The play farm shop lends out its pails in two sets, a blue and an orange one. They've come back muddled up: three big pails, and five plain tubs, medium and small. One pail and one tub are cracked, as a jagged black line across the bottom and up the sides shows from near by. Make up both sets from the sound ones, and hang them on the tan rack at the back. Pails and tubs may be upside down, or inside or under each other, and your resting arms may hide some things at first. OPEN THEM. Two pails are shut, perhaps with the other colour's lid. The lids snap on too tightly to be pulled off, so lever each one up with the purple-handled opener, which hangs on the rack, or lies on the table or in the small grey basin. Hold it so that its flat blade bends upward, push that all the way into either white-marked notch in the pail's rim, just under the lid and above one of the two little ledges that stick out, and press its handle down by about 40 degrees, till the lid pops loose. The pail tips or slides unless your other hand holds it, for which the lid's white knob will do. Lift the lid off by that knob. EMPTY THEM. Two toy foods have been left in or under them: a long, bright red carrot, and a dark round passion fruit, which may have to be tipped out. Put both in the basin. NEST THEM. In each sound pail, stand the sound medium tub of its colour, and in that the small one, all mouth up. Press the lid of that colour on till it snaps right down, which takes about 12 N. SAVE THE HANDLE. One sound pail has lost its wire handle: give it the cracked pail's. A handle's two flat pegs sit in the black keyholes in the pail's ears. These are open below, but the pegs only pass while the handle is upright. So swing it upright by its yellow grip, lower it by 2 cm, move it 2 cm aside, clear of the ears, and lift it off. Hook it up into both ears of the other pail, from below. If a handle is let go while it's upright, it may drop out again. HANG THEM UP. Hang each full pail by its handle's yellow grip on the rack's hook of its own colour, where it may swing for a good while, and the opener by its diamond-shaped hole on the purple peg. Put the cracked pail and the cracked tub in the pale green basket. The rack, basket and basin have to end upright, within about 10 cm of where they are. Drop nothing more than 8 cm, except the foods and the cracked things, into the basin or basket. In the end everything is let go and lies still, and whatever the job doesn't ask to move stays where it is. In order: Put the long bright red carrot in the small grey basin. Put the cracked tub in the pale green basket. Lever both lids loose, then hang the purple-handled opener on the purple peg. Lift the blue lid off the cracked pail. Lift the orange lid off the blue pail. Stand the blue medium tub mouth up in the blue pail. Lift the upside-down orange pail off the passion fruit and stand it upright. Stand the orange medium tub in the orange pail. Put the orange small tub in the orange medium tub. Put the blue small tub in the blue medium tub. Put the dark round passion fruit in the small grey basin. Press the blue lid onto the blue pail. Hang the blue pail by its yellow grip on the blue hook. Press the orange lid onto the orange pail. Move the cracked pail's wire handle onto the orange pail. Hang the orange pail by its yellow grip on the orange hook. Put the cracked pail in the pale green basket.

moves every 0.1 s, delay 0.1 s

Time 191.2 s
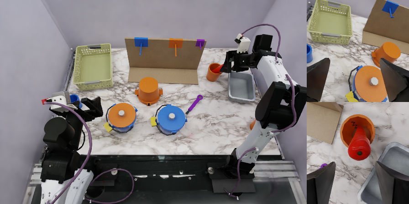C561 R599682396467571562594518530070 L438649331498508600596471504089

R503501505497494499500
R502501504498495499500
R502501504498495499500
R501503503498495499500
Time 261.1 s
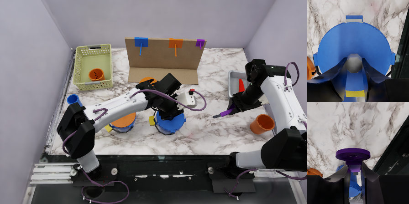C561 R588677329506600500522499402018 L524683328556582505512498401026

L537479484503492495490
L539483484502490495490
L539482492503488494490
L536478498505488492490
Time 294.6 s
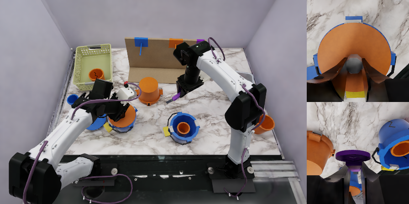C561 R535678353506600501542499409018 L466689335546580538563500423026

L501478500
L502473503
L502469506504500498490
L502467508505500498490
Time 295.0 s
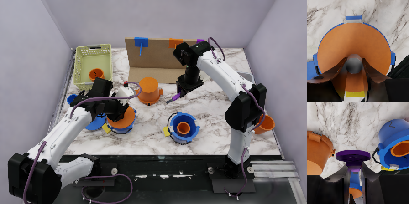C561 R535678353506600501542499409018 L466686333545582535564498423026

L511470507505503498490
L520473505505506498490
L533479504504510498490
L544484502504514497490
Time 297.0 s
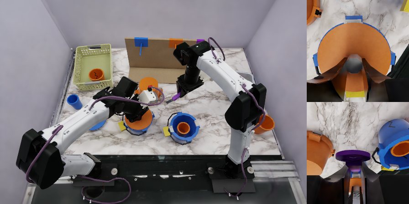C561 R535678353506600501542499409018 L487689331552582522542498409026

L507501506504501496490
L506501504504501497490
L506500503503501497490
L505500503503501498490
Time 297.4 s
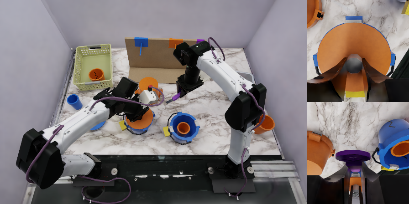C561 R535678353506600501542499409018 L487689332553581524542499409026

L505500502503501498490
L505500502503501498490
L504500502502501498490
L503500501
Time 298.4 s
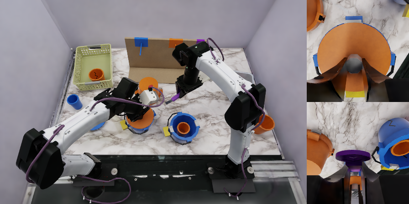C561 R533679351506600500543498410018 L488689333554580525542500409026

R478508494499502504490
R480509495499503504490
R480509495499503503490
R483508496499503503490
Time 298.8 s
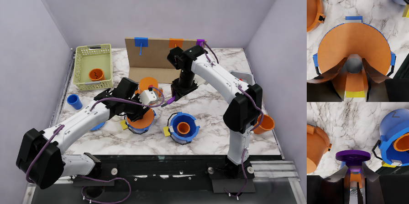C561 R528681348503600500543498410018 L488689333554580525542500409026

R486508498499503502490
R488510498499503501490
R489511498
R489512497
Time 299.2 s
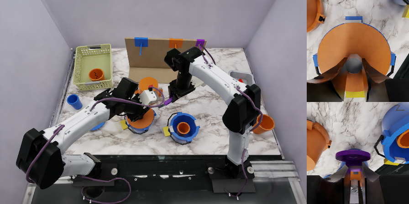C561 R525681348502600500542499409018 L488689333555580525542500409026

R490511498
R491510499
R492509500
R494509500
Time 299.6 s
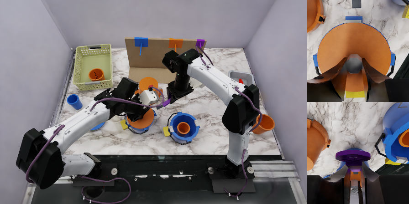C561 R524682347502600500542500409018 L488689333555580525542500409026

R495509500
R495509500
R495508500
R495508500
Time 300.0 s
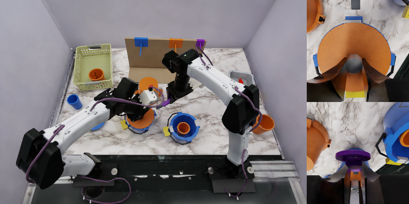C561 R524682347501600500542500409018 L488689333555580525542500409026

R496508500
R497507500
R498505500
R500501500
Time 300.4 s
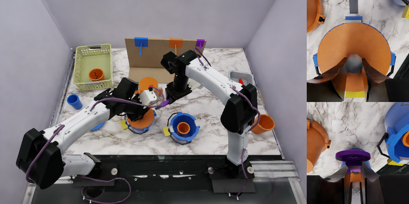C561 R522685347502600499541498409018 L488689333555580525542500409026

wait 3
R500500499
hold
R499501498500500501490
R497501498
R496501498
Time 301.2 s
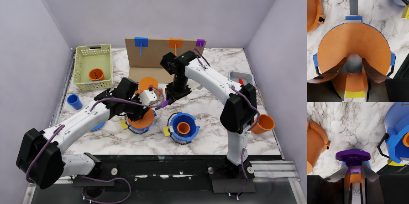C561 R522686347502600498541497409018 L488689333555580525542500409026

R495499499501500502490
R496498500
R497499500
R498498500
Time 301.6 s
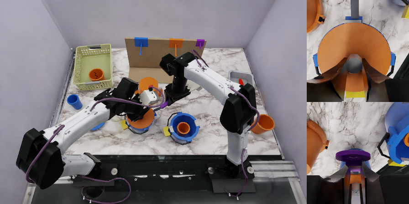C561 R521686346501600498541498409018 L488689333555580525542500409026

R498497500
R499498500
R499498500
R499499500
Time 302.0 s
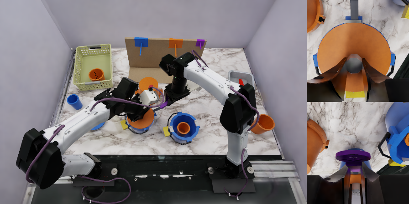C561 R521687346501600498541498409018 L488689333555580525542500409026

R500500500
R499501500
R499501500
R499500500
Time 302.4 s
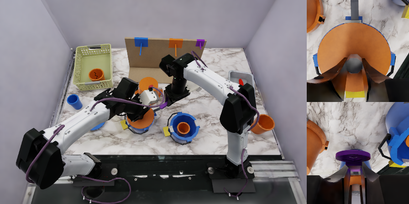C561 R521688346501600498540498409018 L488689333555580525542500409026

R499500500
hold
hold
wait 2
R498499499
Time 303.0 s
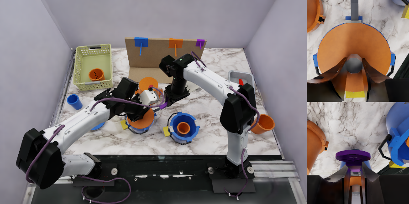C561 R521688346501600498540498409018 L488689333555580525542500409026

R496498499
R494499498
R491499497
R491499497
R488499496500499502490
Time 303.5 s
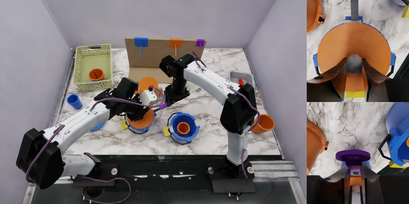C561 R521688346501600498540498408018 L488689333555580525542500409026

R486500495499499503490
R486500495499499503490
R491501498499500503490
R494501500498501503490
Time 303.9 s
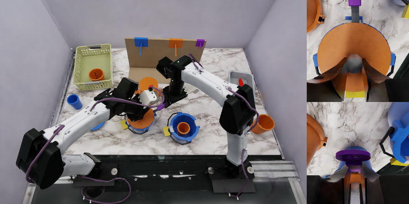C561 R518688344499600499541499409018 L488689333555580525542500409026

R495501501498500503490
R496501501
R497501501
R497501501
R497500501
R497501500
R497501500
R497500501
R497500500
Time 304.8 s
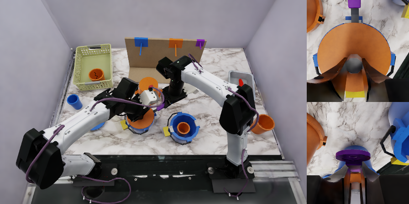C561 R517688344498600498541499409018 L488689332555580525542500409026

R497500500
R497499501
R497499501
R497499501
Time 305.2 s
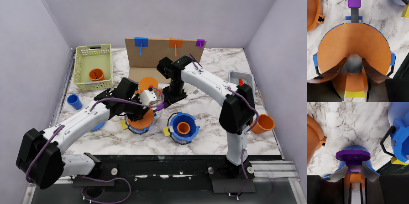C561 R517689344498600496540498408018 L488689332555580525542499409026

R498499501
R498499500
R498499500
R498499500
R498499500
R498499500
R498499500
R498499501
R498499501
R498499500
R498499500
R498499500
R498499501
R498499501
R500501501500500503490
R502502502499500505490
R502505502497501509490
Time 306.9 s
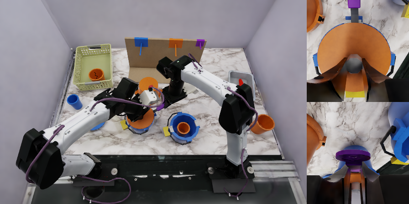C561 R517689344497600496542498409018 L488689332555580525542499409026

R503508501494501513490
R503509501494501515490
R502509501495501516490
R502510501494501516490 L500499500
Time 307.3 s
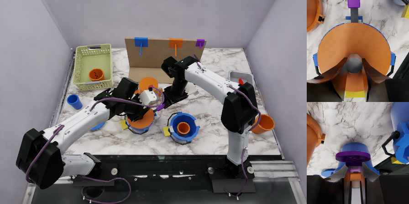C561 R517691345484598490541497409018 L488689332555580525542499409026

R502511500493501516490
R501511500493501516490 L500499500
R501511499493501516490 L500499499
R500511498494501516490
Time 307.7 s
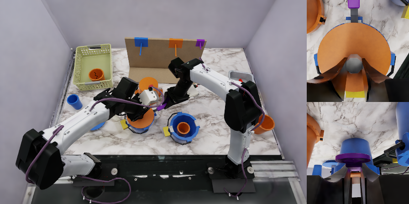C561 R517693345469594484541498409018 L488688333555579525541501409026

R500511498493501516490 L500499499
R500510498494501513490
R499508498495500511490 L499500498
R500507497496501507490 L499500497
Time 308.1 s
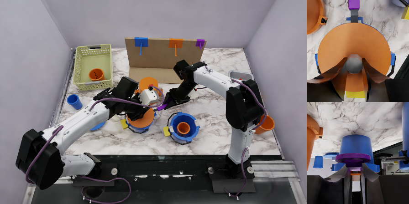C561 R517695345457588480541500409018 L489688333555579526541501409026

R500505496496501505490 L499501497
R501505496496501503490 L499501497
R501504496497501502490 L499501497
R502504496497502502490 L500498497
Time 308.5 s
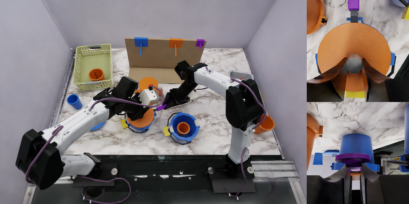C561 R517696345454587479542500409018 L488687333555579526541501409026

R502504496497502501490 L500494497
R502503497 L500490498
R503502499 L501488499
R505502499499501497490 L501487500
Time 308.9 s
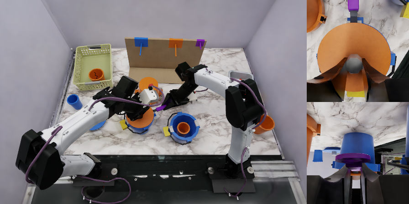C561 R516696345450584478541500409018 L488686332554580524541500409026

R506503499500501496490 L501487502
R507504499500500495490 L500489505503499500490
R507504499500500495490 L501487505503499499490
R507504499500500495490 L502486507504499499490
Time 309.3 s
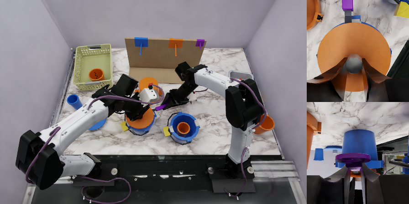C561 R516696345450584478541500409018 L488684331554581522541497409026

R506503499500500496490 L501488506504499499490
R504501499 L500492505503499500490
R503501499 L499496503503499500490
R503500499 L499496504503499501490
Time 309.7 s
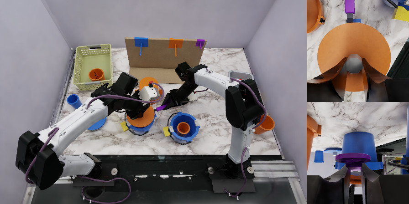C561 R516696345451584478540499408018 L489682331555580522541497409026

R503500499 L499496504503499500490
R503500500 L499496504503499500490
R502500500 L499496504503499500490
L499496504503499500490
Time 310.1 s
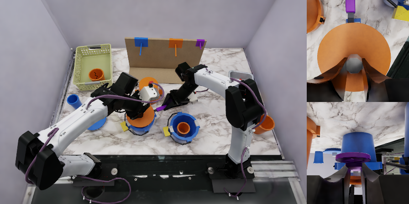C561 R517697344452585477540498408018 L489682331556580523541498409026

L499498504
R498498502 L499499504
R498498502 L499500504
R498498502 L500499504
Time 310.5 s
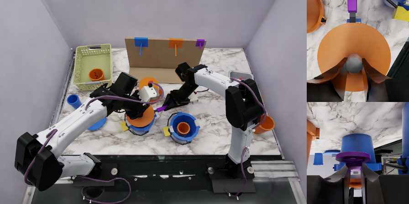C561 R517697344453585477540497408018 L488681332555580524541499409026

R498498502 L500499503
R498498502 L501499503
R498498502 L501500502
R498498502
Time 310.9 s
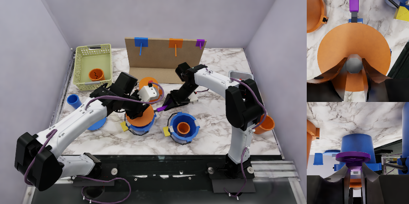C561 R517697344453585477540497408018 L488681332555580525542499409026

R499498502
R499499502
R499499501
R498499501
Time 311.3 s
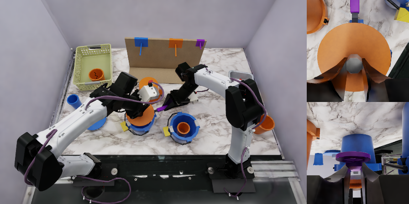C561 R517697344454586477540498409018 L488681333555579525542500409026

R498499501
R499499501
R499499501
R499499501
R499499501
hold
R501496501
R503493502
R507488503
R511483505
R517483508504498497490
R520483511508495493490
